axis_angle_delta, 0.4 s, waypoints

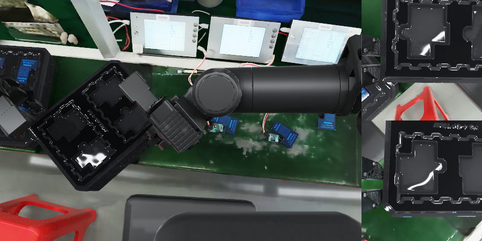R 290 114 105, 8 19 -98, 74 -66 -6, 16. L 302 434 106, -10 -11 -99, -74 67 0, 16. Camera 148 54 844, 23 2 -97, 8 -100 0

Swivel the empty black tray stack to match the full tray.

right position: 0.3 -0.4 -0.1; rotation: 0.38 0.93 0.02 14.8; gripper: 1.6
left position: -0.2 0.0 -0.2; rotation: 0.20 -0.35 -0.92 0.1; gripper: 1.6
